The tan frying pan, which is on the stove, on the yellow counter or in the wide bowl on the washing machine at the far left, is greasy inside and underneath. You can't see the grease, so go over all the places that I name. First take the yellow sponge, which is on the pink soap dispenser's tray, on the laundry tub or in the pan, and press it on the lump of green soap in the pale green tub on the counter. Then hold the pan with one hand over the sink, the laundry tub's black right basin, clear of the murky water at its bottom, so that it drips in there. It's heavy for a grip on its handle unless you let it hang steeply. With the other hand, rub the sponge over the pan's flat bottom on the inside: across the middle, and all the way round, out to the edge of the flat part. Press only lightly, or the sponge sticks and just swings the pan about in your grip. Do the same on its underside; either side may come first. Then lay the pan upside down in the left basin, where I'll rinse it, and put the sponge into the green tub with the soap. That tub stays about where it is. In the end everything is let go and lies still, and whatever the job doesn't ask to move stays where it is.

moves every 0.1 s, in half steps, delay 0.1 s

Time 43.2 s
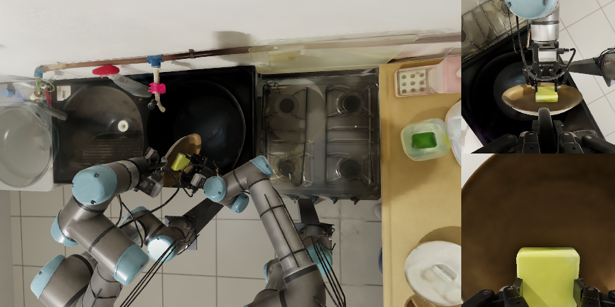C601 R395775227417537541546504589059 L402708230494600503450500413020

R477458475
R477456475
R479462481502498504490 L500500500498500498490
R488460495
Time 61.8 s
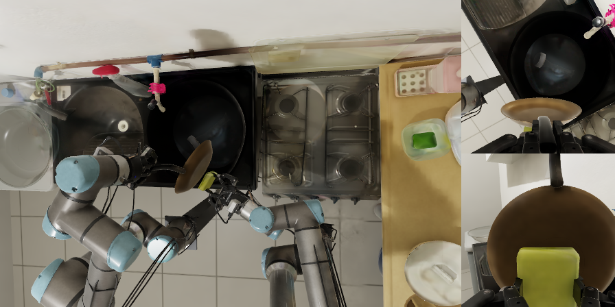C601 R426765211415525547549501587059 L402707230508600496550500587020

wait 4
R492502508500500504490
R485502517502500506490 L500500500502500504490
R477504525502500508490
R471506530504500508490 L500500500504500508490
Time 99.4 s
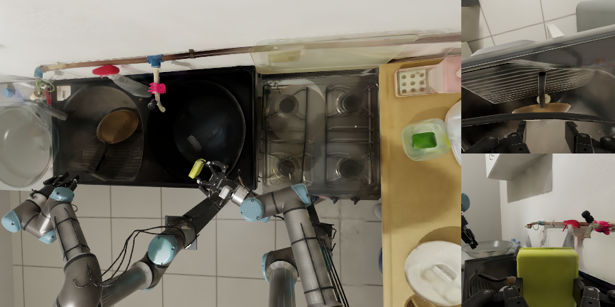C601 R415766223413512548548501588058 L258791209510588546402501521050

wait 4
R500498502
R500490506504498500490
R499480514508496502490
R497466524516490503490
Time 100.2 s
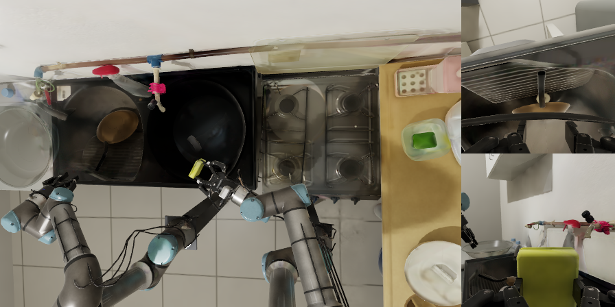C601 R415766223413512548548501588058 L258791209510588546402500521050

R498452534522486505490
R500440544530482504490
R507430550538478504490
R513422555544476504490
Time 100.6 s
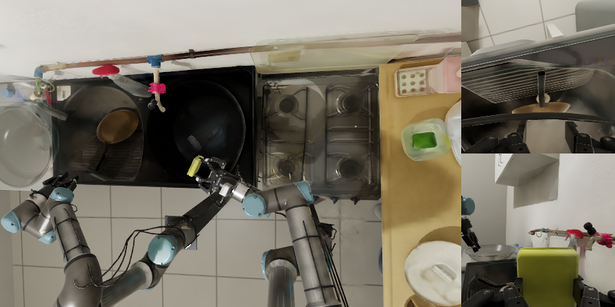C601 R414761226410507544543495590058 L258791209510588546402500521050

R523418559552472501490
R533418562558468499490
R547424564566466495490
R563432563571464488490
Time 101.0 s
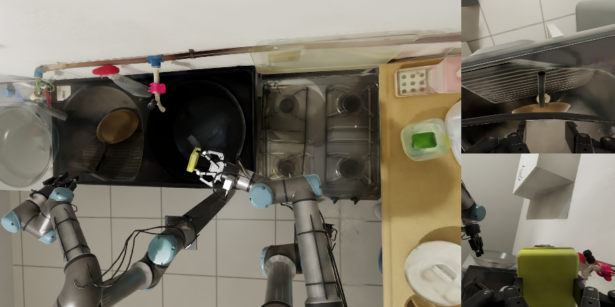C601 R416752232406499535535479591058 L258791209510588546402500521050

R581446562575462484490
R601462563579462478490
R623482562581460472490
R645504563582460464490
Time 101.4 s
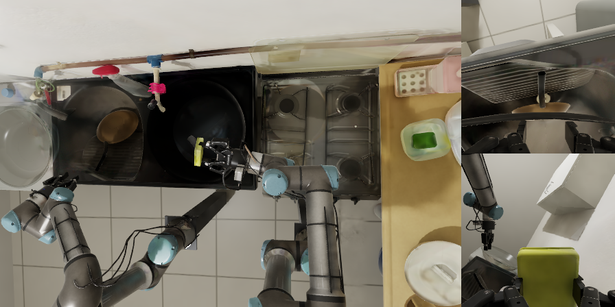C601 R425744240402495517517448584058 L258791209510588546402500521050

R669526563584460456490
R696546566581460448490
R722566569579462442490
R750582571575462434490
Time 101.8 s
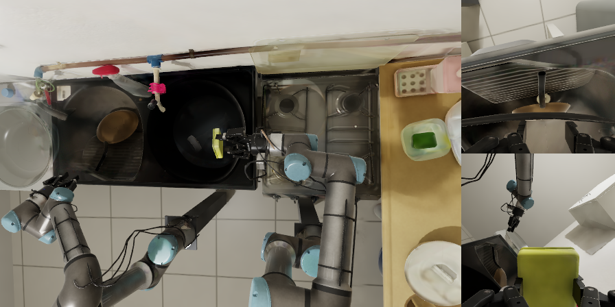C601 R444745248400509501493421561058 L258791209510588546402500521050

R701568556557472447490
R721576555553474443490
R747582553549474437490
R700566542537480450490
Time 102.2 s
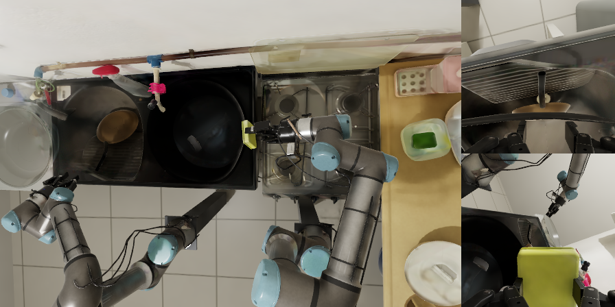C601 R470754255406534493466413536058 L258791209510588546402500521050

R737572544537480442490
R768572540535480436490
R720558533525484447490
R758558529525484439490
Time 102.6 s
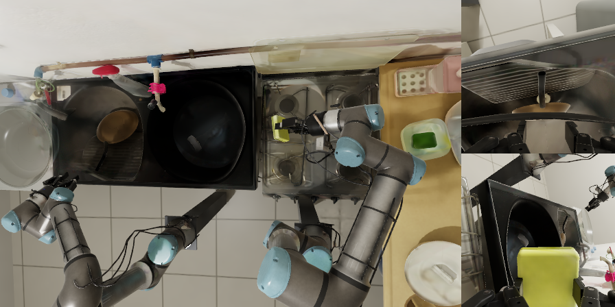C601 R494762260416553492447418520058 L258791209510588546402500521050

R788556523521484435490
R733542516515488447490
R765538508515488441490
R786532499511490437490
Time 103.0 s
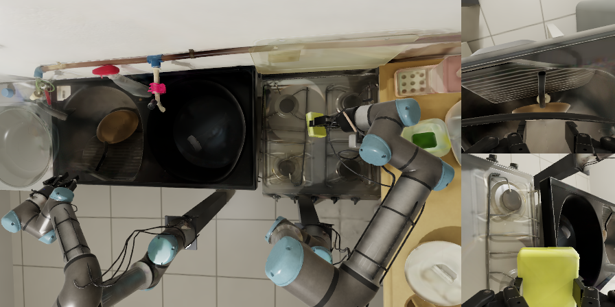C601 R528769263434575494424435507058 L258791209510588546402500521050

R730522496507492450490
R754516487505494444490
R763508476503494444490
R709504479502496454490
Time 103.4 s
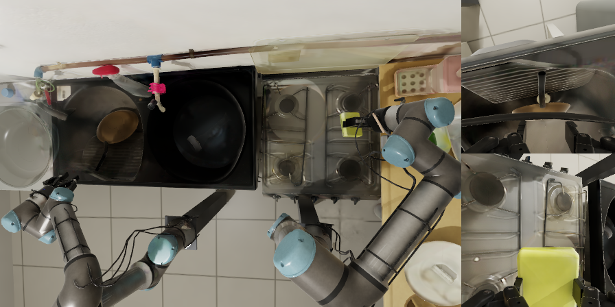C601 R555772263451587495413451502058 L258791209510588546402500521050

R723496471500496452490
R722490463496498452490
R728484456494498452490
R720480451494500454490
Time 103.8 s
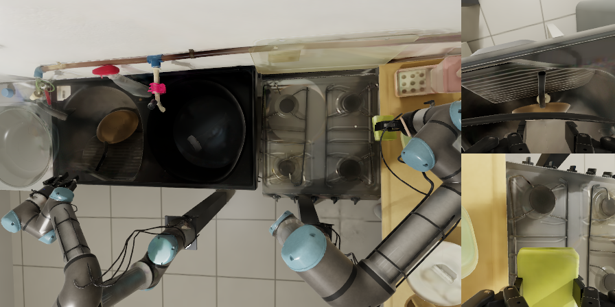C601 R586772260473596494404473500058 L258791209510588546402500521050

R694478452494500460490
R658480456494502466490
R614484466495502476490
R575490478497502484490
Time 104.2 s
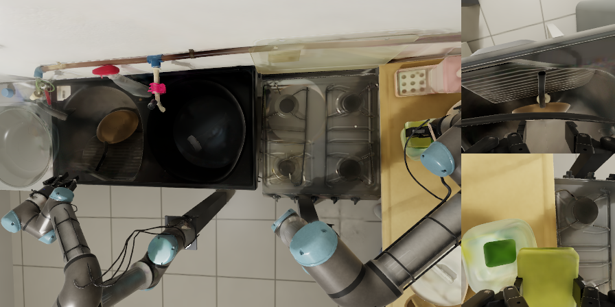C601 R609770254490599492401490500058 L258791209510588546402500521050

R543494488497500490490
R524496495
R514498497
R508500500
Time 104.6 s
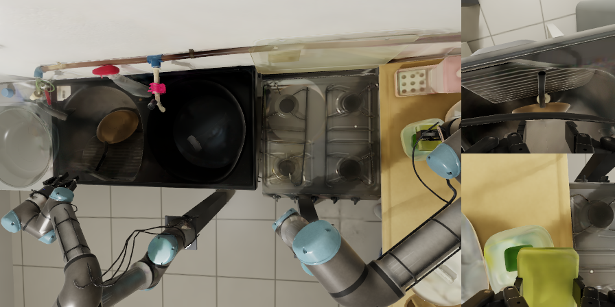C601 R616769252495599490400495500058 L258791209510588546402500521050

R506500500
hold
hold
hold
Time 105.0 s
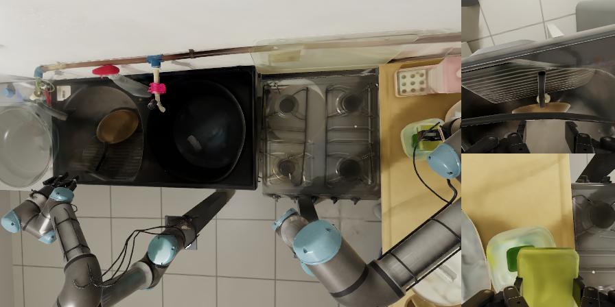C601 R616769252496599490400496500058 L258791209510588546402500521050

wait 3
R500506500500496500490
R506522502498488498490
R514548503498472496490
R522576505494456492490
R526602507491438488490
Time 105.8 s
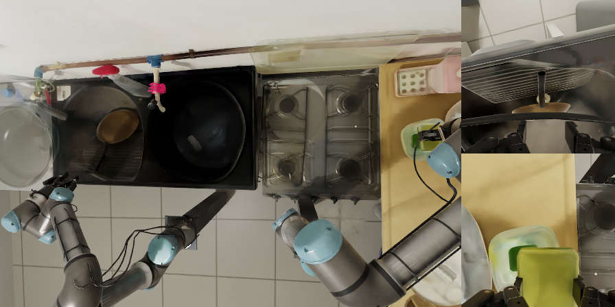C601 R618771252497599490400497495058 L258791209510588546402500521050

R530622504487426487490
R530632502485418485490
R528636499483414485490
R524630495481416487490
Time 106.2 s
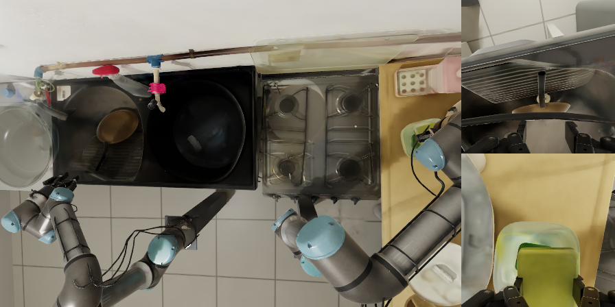C601 R622784253506599486405501468058 L258791209510588546402500521050

R518618493479422489490
R512600491482434491490
R506574492486450493490
R502550494490468495490
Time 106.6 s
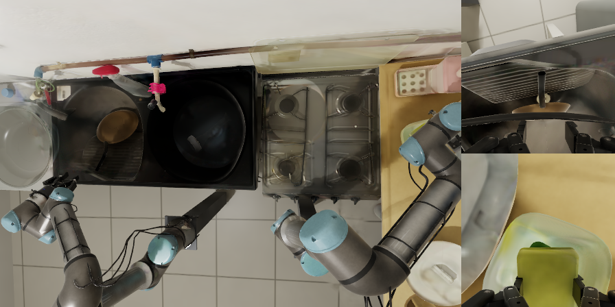C601 R624797253516597483419502441058 L258791209510588546402500521050

R500530496494480496490
R498516498496490498490
R498510498
R496506498
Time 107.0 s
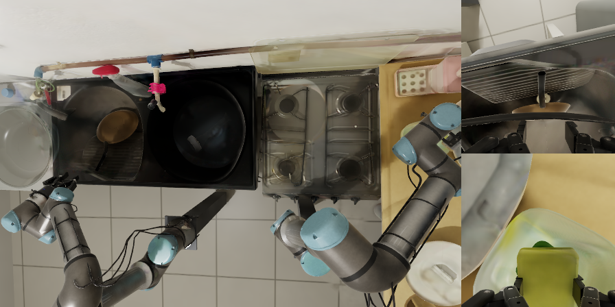C601 R625802252520596481428502431058 L258791209510588546402500521050

R496504498
R496502498
hold
hold
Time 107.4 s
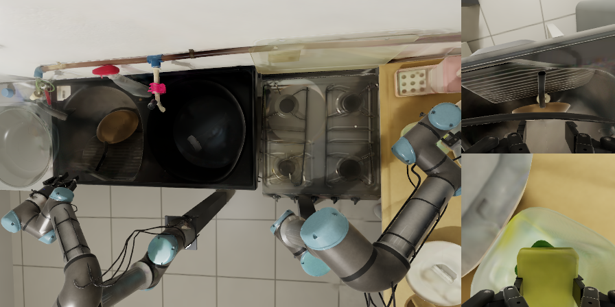C601 R625803252520596481428501430058 L258791209510588546402500521050

hold
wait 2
R500498500500500500522
R502498500500500500522
R502498502500500500522
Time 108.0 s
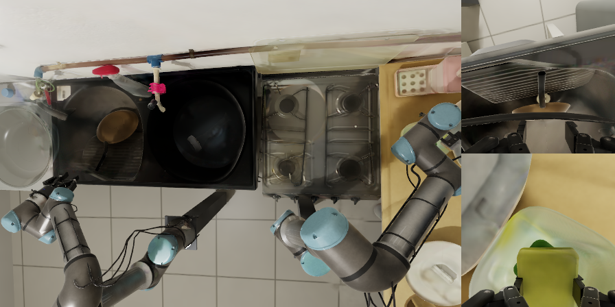C601 R624803252520596480428501430058 L258791209510588546402500521050

R502498502500500500522
R502498502502500500520
hold
hold
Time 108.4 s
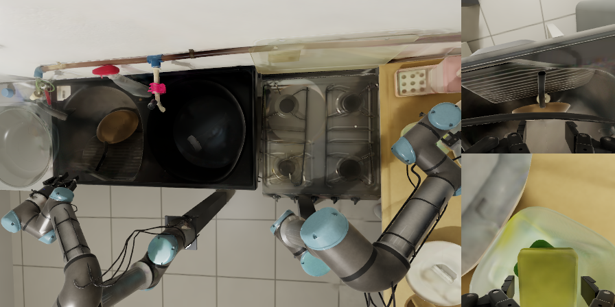C601 R624803252520596480428501430080 L258791209510588546402500521050

hold
hold
hold
hold
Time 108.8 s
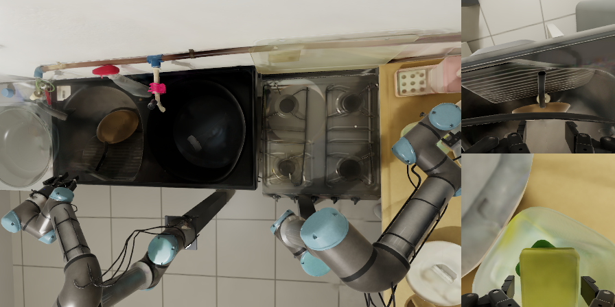C601 R625803252520596481428502430080 L258791209510588546402500521050

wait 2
R500464496
R500426494
R500390492
R502364492
R502352492
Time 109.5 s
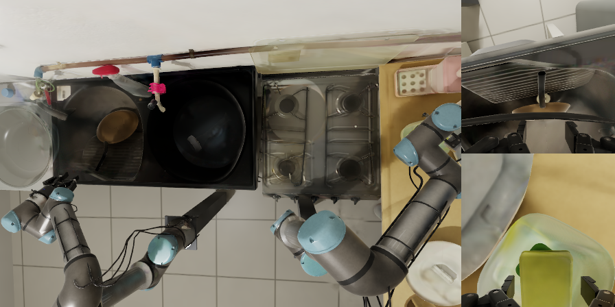C601 R624796251520596481428501430080 L258791209510588546402500521050

R501346490
R499342490
R499342490
R500378492
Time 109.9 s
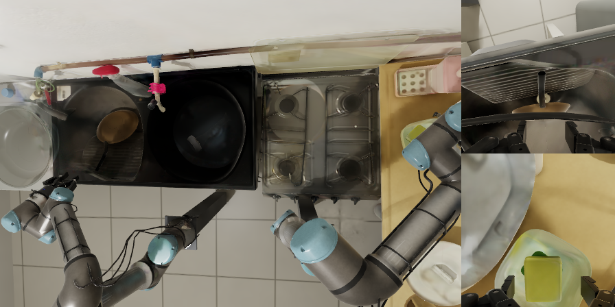C601 R624779250520596481428501430080 L258791209510588546402500521050

R500416494
R500450496
R500474498
R502488500
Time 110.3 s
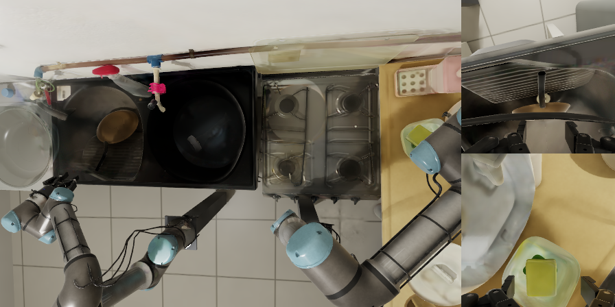C601 R624766249520596481428501430080 L258791209510588546402500521050

hold
R502506502
R500508502
R500510502
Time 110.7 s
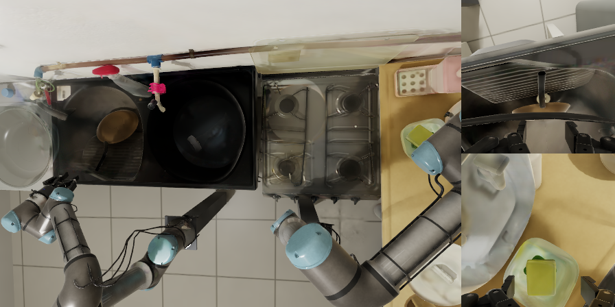C601 R625764249520596481428502430080 L258791209510588546402500521050

R500510502
R500510500
R498508500
R498504500
hold
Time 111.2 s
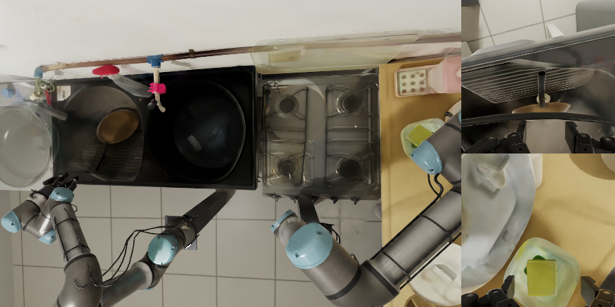C601 R625766249520596481428502430080 L258791209510588546402500521050

hold
hold
hold
hold
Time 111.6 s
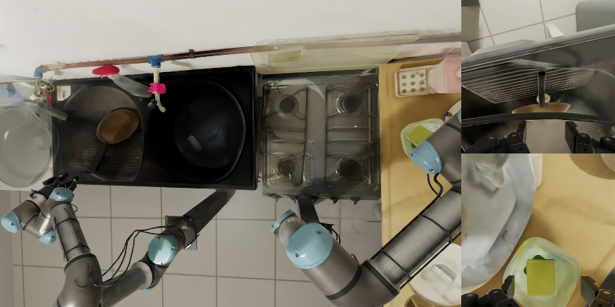C601 R625766249520596481428501430080 L258791209510588546402500521050

hold
hold
hold
hold
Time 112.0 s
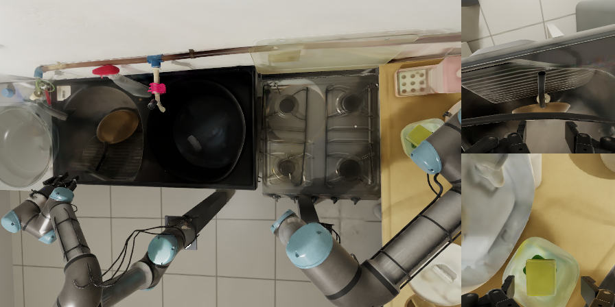C601 R624766249520596481428501430080 L258791209510588546402500521050

hold
hold
hold
hold
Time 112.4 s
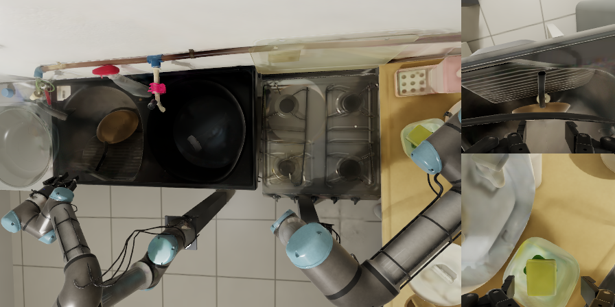C601 R624766249520596481428501430080 L258791209510588546402500521050

done
